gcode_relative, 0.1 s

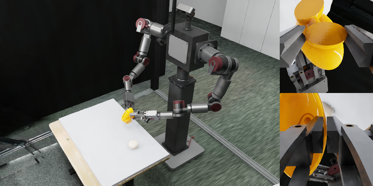R 462 9 102, 42 82 -39, -83 16 -54, 4. L 478 61 139, 63 -73 -26, 49 12 87, 51. Camera 1247 1303 1346, -46 -68 -56, -83 56 0

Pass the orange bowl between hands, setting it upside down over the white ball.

T1 G91 G1 X0.0 Y0.0 Z0.0 A0.0 B0.0 C0.0 S41.6
T2 G91 G1 X0.0 Y0.0 Z0.3 A0.0 B0.0 C0.0 S10.4
